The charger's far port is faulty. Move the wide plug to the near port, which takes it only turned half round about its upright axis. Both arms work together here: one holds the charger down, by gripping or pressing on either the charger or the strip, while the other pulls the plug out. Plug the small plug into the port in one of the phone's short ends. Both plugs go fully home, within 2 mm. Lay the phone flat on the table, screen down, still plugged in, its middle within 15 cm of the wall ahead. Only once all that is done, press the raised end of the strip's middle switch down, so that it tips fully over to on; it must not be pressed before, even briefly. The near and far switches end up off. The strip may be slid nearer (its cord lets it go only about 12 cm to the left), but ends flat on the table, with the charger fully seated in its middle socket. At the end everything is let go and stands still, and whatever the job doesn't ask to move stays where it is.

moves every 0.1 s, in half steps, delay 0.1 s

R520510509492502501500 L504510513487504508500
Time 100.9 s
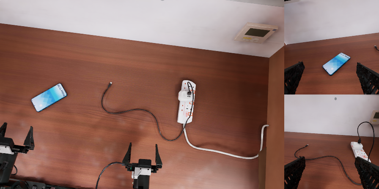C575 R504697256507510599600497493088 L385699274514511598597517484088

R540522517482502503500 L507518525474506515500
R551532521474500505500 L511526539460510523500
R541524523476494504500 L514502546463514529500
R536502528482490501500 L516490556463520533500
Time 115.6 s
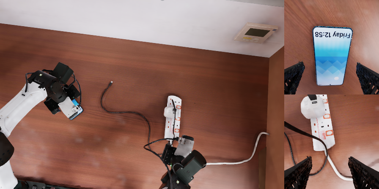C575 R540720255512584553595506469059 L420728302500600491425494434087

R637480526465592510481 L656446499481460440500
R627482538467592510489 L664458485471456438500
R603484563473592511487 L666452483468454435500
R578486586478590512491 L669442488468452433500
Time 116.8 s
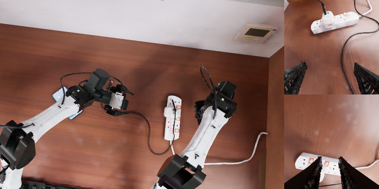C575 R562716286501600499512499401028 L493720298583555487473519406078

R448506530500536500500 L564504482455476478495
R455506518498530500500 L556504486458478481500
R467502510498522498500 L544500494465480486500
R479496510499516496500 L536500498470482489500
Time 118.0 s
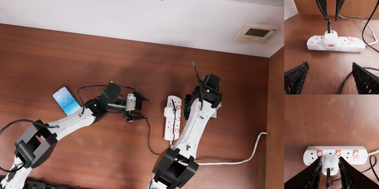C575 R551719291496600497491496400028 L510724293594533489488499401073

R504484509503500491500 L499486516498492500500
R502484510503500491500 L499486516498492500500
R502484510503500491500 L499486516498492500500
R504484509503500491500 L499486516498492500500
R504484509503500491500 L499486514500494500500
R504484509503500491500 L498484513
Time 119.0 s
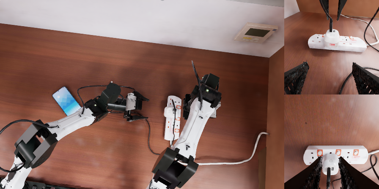C575 R550719291496600497491496400028 L510725293594534490491497400073

R507486505503502493500 L500482510
R511490502501502494500 L500482510
R509492503501502494500 L500480510
R511492502501500494500 L501482508
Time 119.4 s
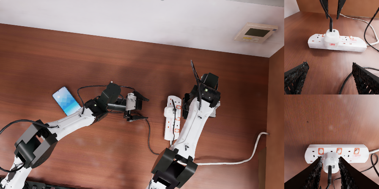C575 R550718291496600498491497400028 L510725293594534490491497400073

R494498503501502494500 L531484503
R479502506501502494500 L561488499501502496500
R476504502 L565492499
R471508497 L569508486500506498500
R475512496497504496500 L567516486
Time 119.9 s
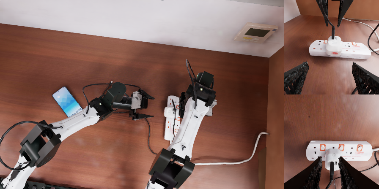C575 R546718293497600499491499400028 L517723294594532490490498401073

R479512494497504496500 L560512493
R479510496497504496500 L552510495
R483508495497504496500 L544508494502502500500
R485506497 L538508495
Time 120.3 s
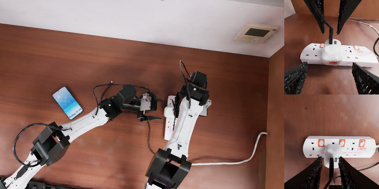C575 R542720293497600499490498400028 L526726293594533488488497401073

R491506496 L530504497
R493506495 L526504495
R493506495 L524504496
R493506495 L526506495
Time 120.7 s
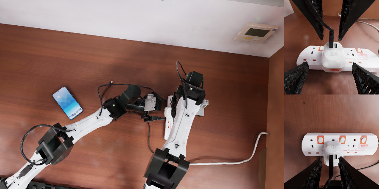C575 R539720293497600498490498401028 L530727293593533488488497401073

R493506497 L525508493
R493506497 L525510491
R495506495 L521508492
R497506494 L515504495
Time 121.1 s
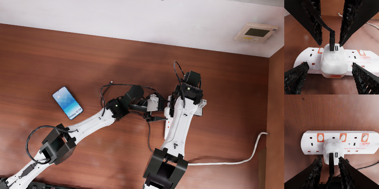C575 R538721294497600498489498401028 L533728292593533488488497401073

R501504494 L511502496
R503502495 L509500496
R503502495 L509500496
R503502495 L508500497
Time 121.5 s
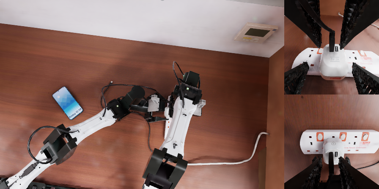C575 R537721294497600498489498401028 L533728292593534488488497401073

R503502495 L508500497
R503502495 L507502495
R503502495 L507502495
R503502495 L508502497
R502502498 L507502495
L508500497
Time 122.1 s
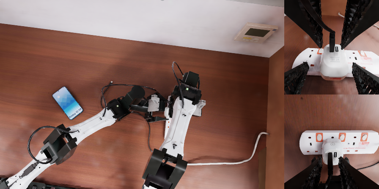C575 R537721293498600498489498401028 L533728292593533488488497401073

L508502497
L507502495
L507502495
L511506492
L514510489
L514512487
R500502500500500500472 L512508490502500498460
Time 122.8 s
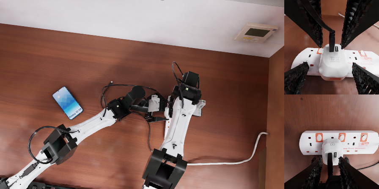C575 R537721293499600498489498401028 L534729292593534488488497401073

R500502500500500500472 L511502492502500498460
R500502498500500500492 L509502496502500498460
R499502496500500500494 L508502497502500498460
R500502498500500500494 L508502497502500498460
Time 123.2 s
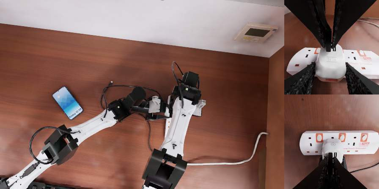C575 R538721293499600498489498401007 L534730291593534488488497401046

R500502498498500500494 L508502497502500498460
L508502497
L508502497
L506502497
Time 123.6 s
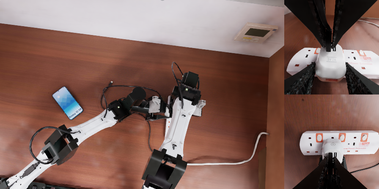C575 R538721293500600499489499401007 L534730291593533488488497401046

L506502497
L504502497
L504500497
L506500497
L506502497
L504500497
L504500497
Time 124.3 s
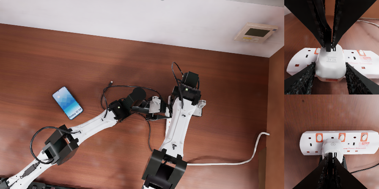C575 R538721293500600498489499401007 L535730291594533488488497401046

L504502497
L504500497
L504500497
R498496502 L504506497
R498492502 L504510497
R498486500 L504508497
R498480502 L502508498
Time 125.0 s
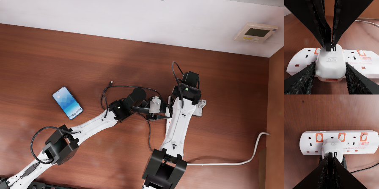C575 R538721293501600498489498401007 L535730291594532488488498401046

R498474502 L502508498
R497472505 L502508500
R499482504 L500508500
R501484506 L500508500
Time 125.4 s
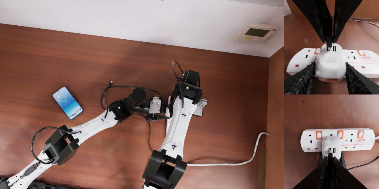C575 R538718293500600497489497401007 L535730291594532488488498401046

R503482504 L500508500
R503484506 L500508500
R503486506 L500508500
R503490506 L500508500
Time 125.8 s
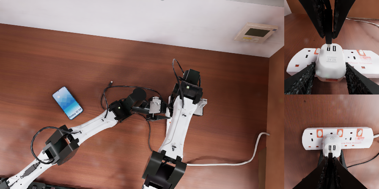C575 R537716293499600497489497401007 L535730291594532488488498401046

R503492506 L500508500
R503494504 L500508500
R503496504 L500508500
R503496504 L500508498
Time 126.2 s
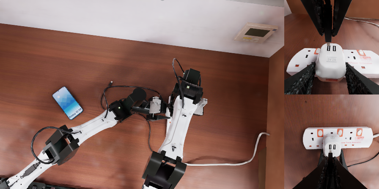C575 R538715293499600497489497401007 L535730291594532488488498401046

R503496504 L500508498
R503496504 L500506498
R503496504 L500506498
R503496504 L498508498
R503496504 L500508498
L500508498
R502496502 L500508498
R502496502 L500508498
L500508498500500502525
R502496502 L500508498500500502525
L498506500500500502520
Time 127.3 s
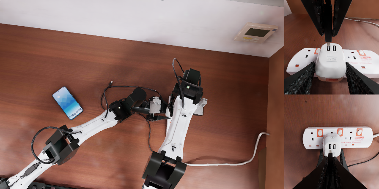C575 R537715293499600497489497401007 L535730291594532488488498401059

L498496498
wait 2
L460478505500502500507
L421462510500502500507
R502496498502466500494 L386444512498500500510
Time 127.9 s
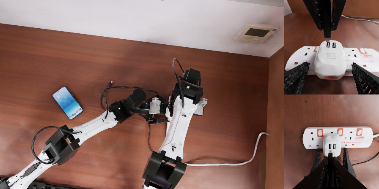C575 R537715293499600497489497401007 L533732290594533488488498401074

R502496498502430500494 L372418523499500496507
R501498496502400500494 L371392531495492495507
R501496494502386500494 L377380526491486497500
R500496490500378500494 L397396514484480501500
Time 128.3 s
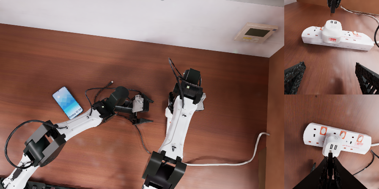C575 R537715293499600498519498402007 L513730293592539491495491401085

R501498486500374500494 L414420505476474504500
R501500484498372500494 L410444506464462515500
R501500484498372500494 L399460512455450522500
R501498486500372500494 L390454522453442523500
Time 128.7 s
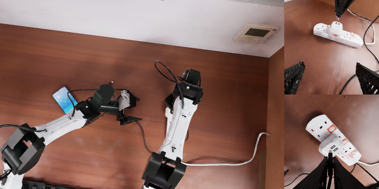C575 R537715292500600498571499429007 L499724292589546498510476403086

R501500484500372500494 L387448528455436522500
R501500486502372502494 L385450529455434522500
R503500485502372502494 L385456527455432522500
R503502485505372503494 L385462527456430524500
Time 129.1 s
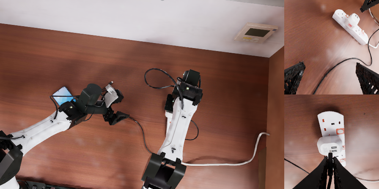C575 R537715291500600499598500483007 L483722294578562509544458421086

R505502485505372505494 L383468525458430524500
R505502485507372507494 L383468527461428523500
R504504487508372509494 L384466531465426522500
R502504487508372511494 L384464535470424524500
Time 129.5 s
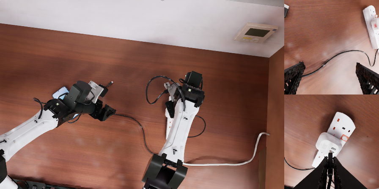C575 R538716290497600501591502542007 L464723295558580513575453454086

R500504488508374511494 L390458542474424523500
R498506488508382511494 L391454548478424522500
R499506492508390509494 L391456550482422522500
R501508494506408509494 L389466548482422526500
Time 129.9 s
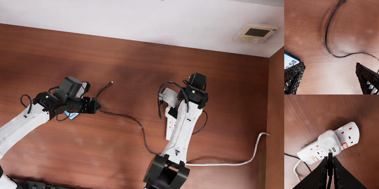C575 R539715289493600502552502585007 L446724297536593511593464495086

R501508496505422507494 L386478543481422528500
R504512497503442508494 L388490542479424530500
R503516495501458508494 L387504538477424532500
R504518497499474506494 L400504534483432527500
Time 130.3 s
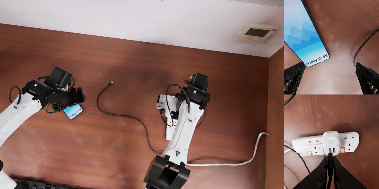C575 R539714289491600502518500598007 L429723302515599505593484534086

R501520496497484507494 L414498532488442524500
R501520496495492507494 L437490525495456517500
R501522496495494507494 L455488520498468513500
R501522496495496507494 L470488514501480506500
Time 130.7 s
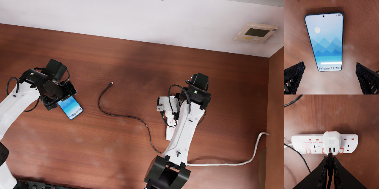C575 R540714289490599502511499599007 L417725305501600498582500558086

R501522496495498507494 L480488512503486504500
R501522496495498505494 L483488509502490502500
R501522496495498505494 L485486507504492501500
R501524496495498505494 L485486507504494499500
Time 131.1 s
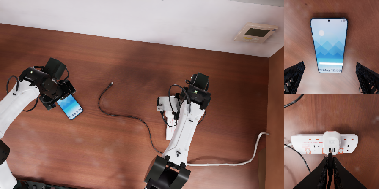C575 R540714290490599503510499599007 L416725306499600498579502562086

R501522496495498505494 L485486507502494500500
R503524495495498505494 L485486505
R501524496495498505494 L487486506504494499500
R501524496495498505494 L487488506504494499500
R501522496495498505494 L487488504
R501522496495498505494 L486488502
R501524496495498505494 L486488502
R501524496495498505494 L486488502
R501524496495498505494 L486488502
R503528493495498505494 L486488502
R503532493495498505494 L486488502
R504534489495500505494 L488488502
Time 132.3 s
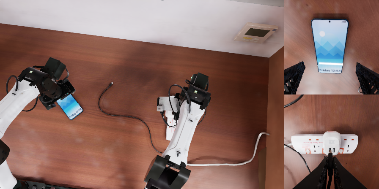C575 R540714290490599502510499599007 L415725306499600498578502563086

R504536489497500505494 L492488501
R501538484495500505494 L496488501
R499536484495500505494 L498488500
R500526486495500505494 L498488500
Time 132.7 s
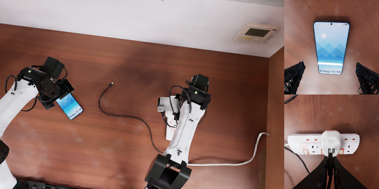C575 R540717290490599503510498599007 L415725307499600498577502564086

R500520486497500505494 L498490500
R500516488497500505494 L498490500
R498516486497500505494 L498490498
R498514488497500505494 L498490498
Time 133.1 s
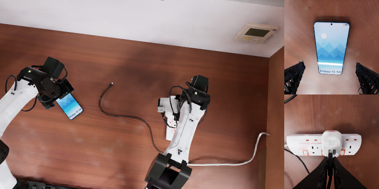C575 R541718289490599503511499599007 L414725307499600498577502564086

R498514488497500505494 L498490498
R498512488497500505494 L498490498
R498512488497500505494 L498490498
R498512488497500505494 L500490498
R498512488 L500490498
R498512488497500505494 L500492498
R499510492 L500496498
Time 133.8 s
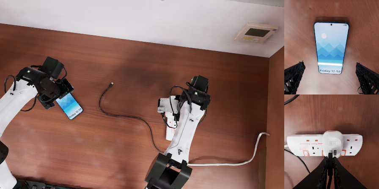C575 R540719289489599502511499599007 L414724307499600498577501564086

R499506496 L500496498
R498504498
R500504498
R500504498
R500504498
R500504498
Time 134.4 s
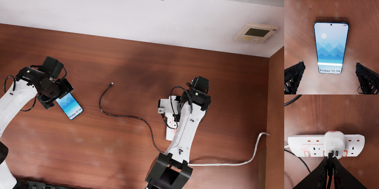C575 R540719288488599501511500599007 L414724307499600499577501564086

R500504498
R500504498
R500504498
R500504498
R500504498
R500504500
R500504500
R501504504500498500494
R501504506502498500494
R501504508
